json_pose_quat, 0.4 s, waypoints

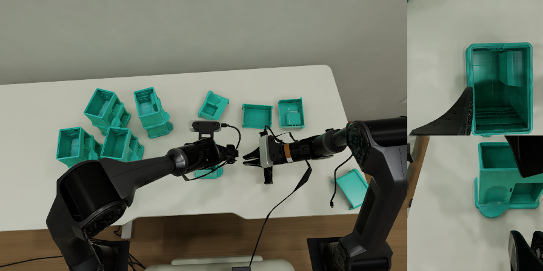R 275 -102 81, 1 86 -51, 100 -1 0, 12. L 289 13 113, 33 -5 -94, -3 -100 4, 93. Camera 25 8 852, 40 3 -91, -1 -100 -4
{"right": {"position": [0.275, -0.102, 0.081], "rotation": [0.347, -0.620, -0.610, -0.351], "gripper": 0.012}, "left": {"position": [0.289, 0.013, 0.113], "rotation": [0.021, 0.986, -0.014, 0.168], "gripper": 0.093}}

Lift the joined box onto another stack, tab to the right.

{"right": {"position": [0.275, -0.103, 0.081]}, "left": {"position": [0.291, 0.026, 0.111], "rotation": [0.001, 0.987, -0.005, 0.162], "gripper": 0.094}}
